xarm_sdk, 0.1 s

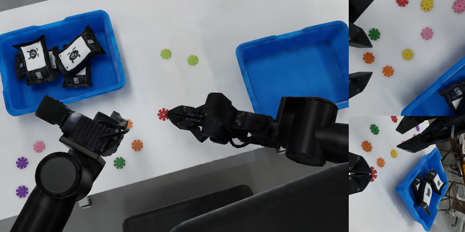R 347 -1 114, 45 68 -58, 82 -58 -4, 2. L 334 147 108, 11 -10 -99, 73 -67 15, 43. Camera 149 49 1008, 21 -6 -97, -26 -97 0
right.set_servo_cartesian([346.8, -1.1, 114.4, -176.2, -54.7, 51.7])
right.set_gripper_position(15)
left.set_servo_cartesian([334.3, 147.2, 107.7, 171.4, -0.3, 47.7])
left.set_gripper_position(358)

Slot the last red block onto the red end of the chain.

right.set_servo_cartesian([350.7, -4.3, 115.1, -165.9, -54.0, 43.3])
right.set_gripper_position(0)
left.set_servo_cartesian([321.4, 179.2, 99.9, 173.0, -0.6, 45.8])
left.set_gripper_position(360)
